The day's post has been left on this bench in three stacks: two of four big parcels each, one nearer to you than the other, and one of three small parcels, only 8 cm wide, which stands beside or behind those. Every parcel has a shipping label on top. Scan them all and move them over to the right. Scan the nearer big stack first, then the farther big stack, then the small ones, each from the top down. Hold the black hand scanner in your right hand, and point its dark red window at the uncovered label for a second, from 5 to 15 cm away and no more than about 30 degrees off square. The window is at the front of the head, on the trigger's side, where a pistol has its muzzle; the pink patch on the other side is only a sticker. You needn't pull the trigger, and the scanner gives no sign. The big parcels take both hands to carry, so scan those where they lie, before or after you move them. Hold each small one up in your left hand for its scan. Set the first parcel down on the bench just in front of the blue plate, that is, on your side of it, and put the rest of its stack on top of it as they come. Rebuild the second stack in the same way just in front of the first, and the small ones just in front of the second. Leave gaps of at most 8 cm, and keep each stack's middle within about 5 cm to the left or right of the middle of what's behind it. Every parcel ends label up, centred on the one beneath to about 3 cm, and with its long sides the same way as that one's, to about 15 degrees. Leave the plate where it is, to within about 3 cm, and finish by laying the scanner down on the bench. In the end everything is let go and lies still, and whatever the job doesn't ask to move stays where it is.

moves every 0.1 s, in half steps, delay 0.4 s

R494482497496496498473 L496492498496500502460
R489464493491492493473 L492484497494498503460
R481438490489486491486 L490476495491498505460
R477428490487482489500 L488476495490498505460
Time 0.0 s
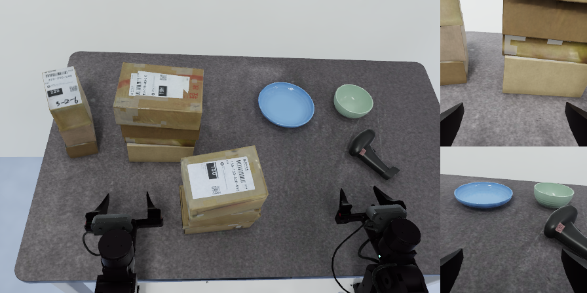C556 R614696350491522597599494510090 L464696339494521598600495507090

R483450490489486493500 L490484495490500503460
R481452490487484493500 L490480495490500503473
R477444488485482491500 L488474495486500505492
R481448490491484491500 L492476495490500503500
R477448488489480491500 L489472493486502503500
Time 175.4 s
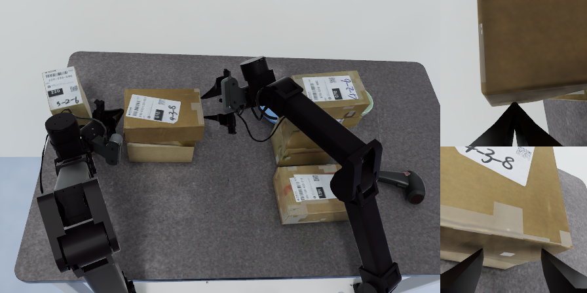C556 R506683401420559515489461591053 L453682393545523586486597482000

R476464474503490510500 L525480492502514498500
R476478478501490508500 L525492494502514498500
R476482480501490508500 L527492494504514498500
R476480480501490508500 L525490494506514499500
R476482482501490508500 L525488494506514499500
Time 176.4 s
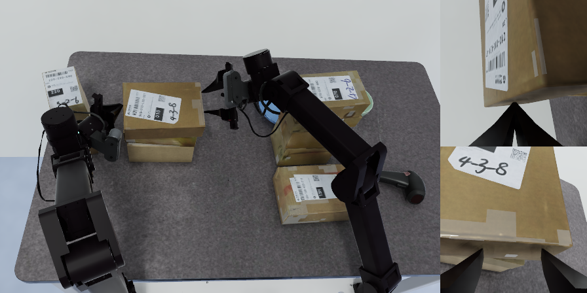C556 R507676400420558516489459590053 L453675391544522587486597482000

R482486482499490506500 L525498494500512496500
R482486482499492506500 L525496494500512496500
R482490482499492508500 L525498494500512496500
R482490482499492508500 L525498494500512496500
R482486482499492508500 L525498494500512496500
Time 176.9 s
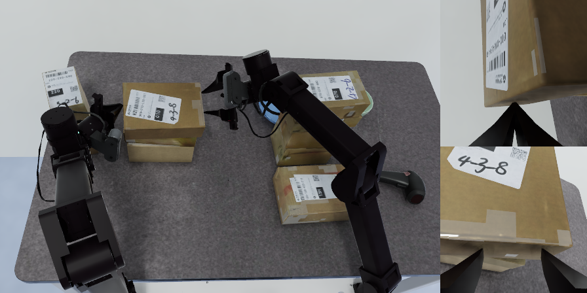C556 R506676400420558516489459590053 L454675391544523587485597482000

R482484480499490506500 L525496494500512496500
R482484480499490506500 L525496494500512496500
R482486482501490508500 L525498494500512496500
R482490482499492508500 L525498494500512496500
R482488482499492508500 L525498494500512496500
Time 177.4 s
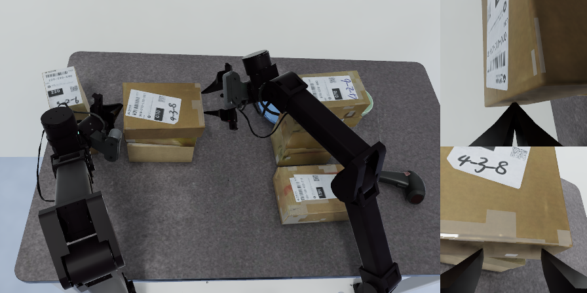C556 R506677400420558516489459591053 L454674391544522587485597483000

R482484480499490506500 L525496494500512496500
R482484480499490506500 L525496494500512496500
R482486480499490508500 L525498494500512496500
R482490482499492508500 L525498492500512496500
R482488480499492508500 L525498494500512496500
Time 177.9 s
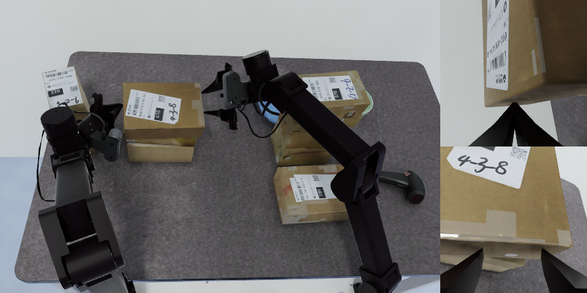C556 R506677401420558516489459590053 L453674391544522587485597483000

R482484480499490508500 L525498494500512496500
R482484480499490506500 L525498492500512496500
R482484480499490506500 L525496494500512496500
R482488480499490508500 L525498494500512496500
R482490482499492508500 L525498492500512496500
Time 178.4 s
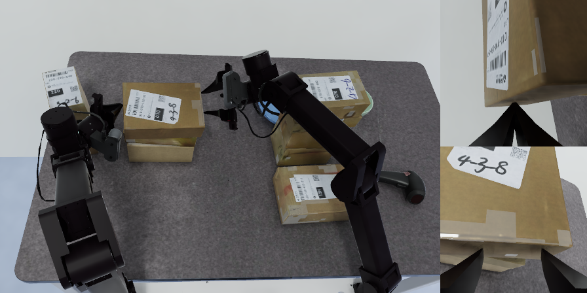C556 R506677401420558516489459590053 L453674391544522587485597483000

R482488482499492508500 L525498492500512496500
R482484480499490506500 L525498492500512496500
R482484480501490506500 L525498494500512496500
R482486480501490508500 L525498494500512496500
R482488480499492508500 L525498492500512496500
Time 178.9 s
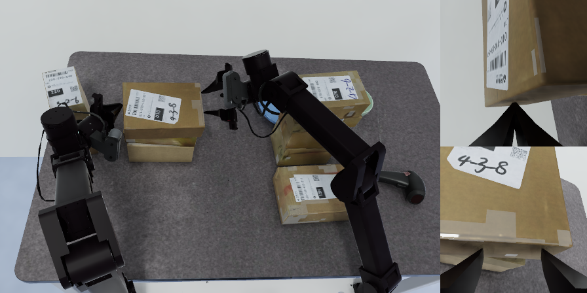C556 R506677401420558516489459591053 L453674391544522587485597483000

R482486480499492506500 L525498492500512496500
R482484480499490506500 L525498492500512496500
R482484480499490506500 L525498492500512496500
R482488482499490506500 L525498494500512496500
R482492482499492508500 L525498492498512496500
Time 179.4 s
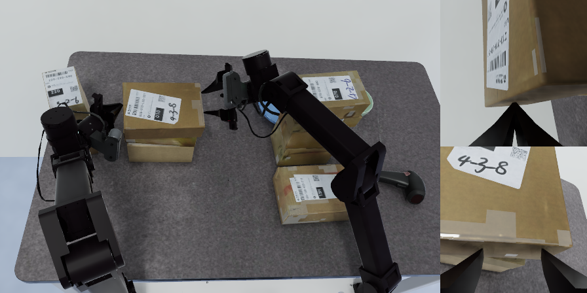C556 R506677401420558516489459590053 L453674391544522587485597483000

R482492480499492508500 L525498492498512496500
R482488480499492508500 L525498494500512496500
R482482482499490506500 L525496494502512498500
R482482480499490506500 L525496494502512498500
R482486480499490508500 L525498494500512496500
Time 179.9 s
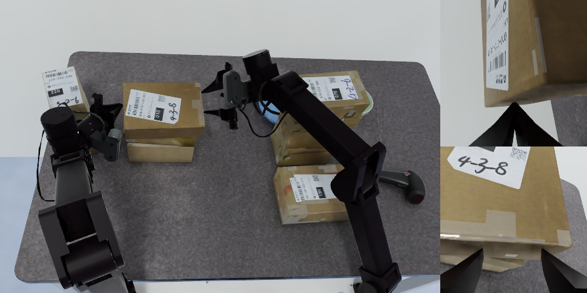C556 R506677400420558516489459590053 L454675391544522587485597483000

R482490482499492508500 L525498494500512496500
R482488480499492508500 L525498494500512496500
R482484480499490508500 L525498492500512496500
R482484480499490506500 L525498492500512496500
R482484480499490506500 L525498494500512496500
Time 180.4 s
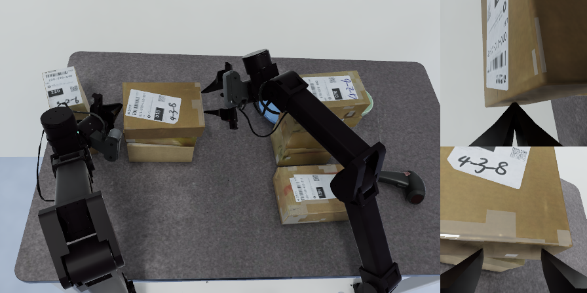C556 R506677401420558516489459590053 L453674391544522587485597483000

R482488480499490508500 L525498494500512496500
R482490482499492508500 L525498492500512496500
R482488480499492508500 L525498492500512496500
R482484480499490506500 L525498492500512496500
R482484480499490506500 L525498494500512496500
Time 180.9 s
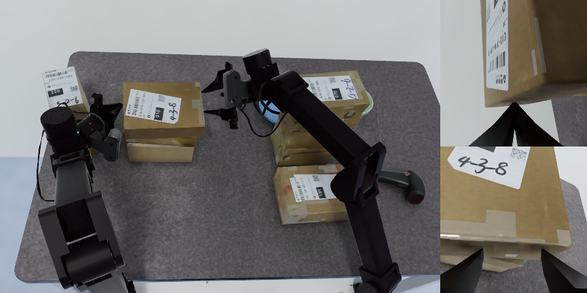C556 R506676400420558516489459590053 L453674391544522587485597483000

R482486480501490508500 L525498494498512496500
R482490480499492508500 L525500492498512496500
R482486480499492508500 L525498492500512496500
R482484480499490506500 L525496494500512498500
R482484480499490506500 L525498494500512498500
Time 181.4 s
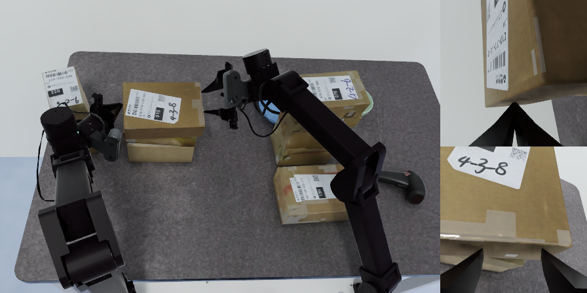C556 R506676400420558516489459590053 L454674391544522587485597483000

R482486480499490506500 L525498494500512496500
R482490482499492508500 L525498492500512496500
R482490482499492508500 L525498492500512496500
R482488482499492508500 L525498494500512496500
R482484480499490506500 L525498494500512496500
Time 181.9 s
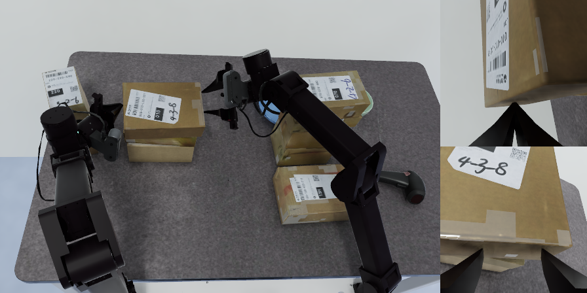C556 R506676400420558516489459590053 L454674391545522587485597483000

R482484480499490506500 L525498494500512496500
R482486480499490506500 L525498492500512496500
R482490482499492508500 L525498492500512496500
R482490482499492508500 L525498494500512496500
R482488482499490508500 L525498494500510496500
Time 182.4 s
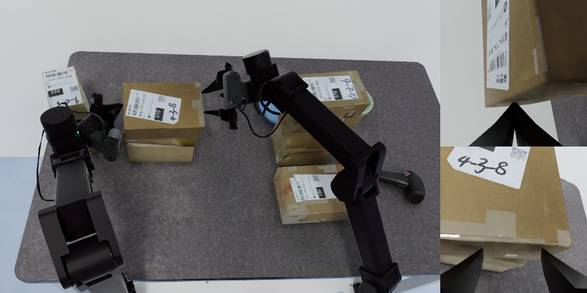C556 R506677400420558516489459590053 L454674391545522587485597483000

R482484480501490506500 L525498494500510496500
R482484480499490506500 L525498494500512496500
R482486480499490506500 L525498494500512496500
R482488480499492508500 L525498494500512496500
R482490482499492508500 L525498494500512496500
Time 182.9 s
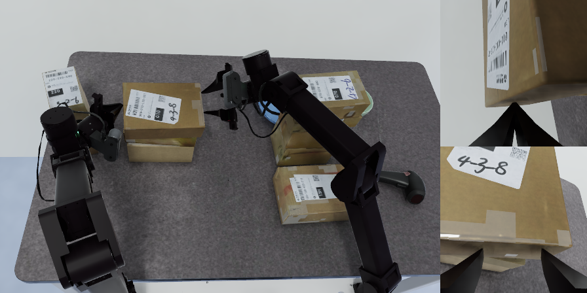C556 R506677400420558516489459590053 L454674391545522587485597483000

R482488482499492508500 L525498494500512496500
R482486480499490506500 L525498494500512496500
R482486480499490506500 L525498492500512496500
R482486480499490506500 L525498492500510496500
R482488482499490508500 L525498494498510496500
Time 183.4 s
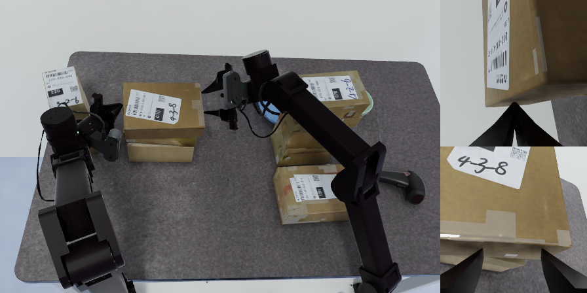C556 R506677400420558516489459590053 L454674391545522587485597483000

R482488482499492508500 L525498494498512496500
R480488482499492508500 L525498494500512496500
R482488482499494508500 L525498494500510498500
R482486482501494508500 L525498494500510498500
R482484482501496506500 L525500494500512498500
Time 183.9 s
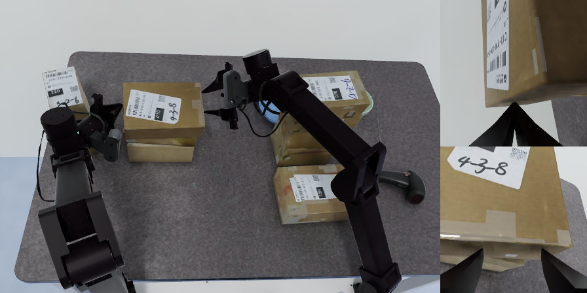C556 R507676400420558516488459590053 L454674391545522587485597483000

R482484482501496506500 L523500494500510496500
R482478480499496506500 L525496492500510496500
R482470478501496506500 L525494488498510496500
R482472478501494506500 L523494490498512496500
R482468478501494506500 L523496490498512496500
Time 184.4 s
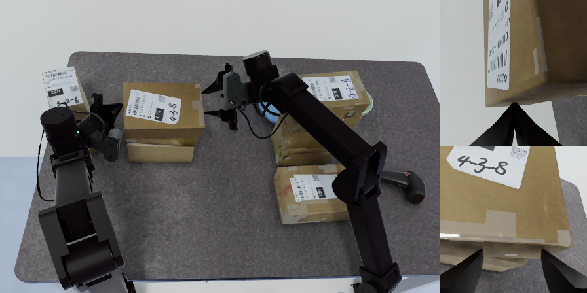C556 R506677400420557517489459591053 L454674391545522587485597483000

R482466478501494506500 L525496488498512496500
R482464478501494508500 L525494486498512498500
R482464478501494508500 L525494486498512498500
R482464478501494508500 L525494486498512496500
R482468480501494508500 L525498488500512496500
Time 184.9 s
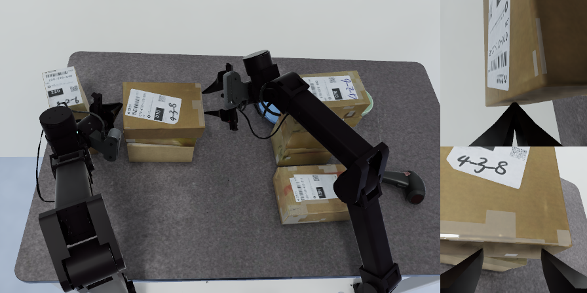C556 R507675399420558517490459591053 L454673390544522587485597483000

R482470482501494508500 L525500490500512496500
R481474484501494508500 L525502492498512496500
R481476486503494508500 L525500492498512496500
R481478486503494508500 L525500492498512496500
R481478486503494508500 L525500492498512496500
